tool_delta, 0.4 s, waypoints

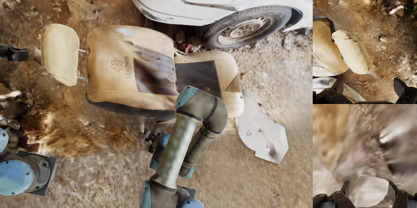R 275 1439 74, -7 100 3, 52 1 85, 69. L -297 681 306, 9 87 48, -98 -2 22, 88. Camera 1481, 20 95 22, 98 -20 0

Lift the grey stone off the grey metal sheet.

R499500506500500500481
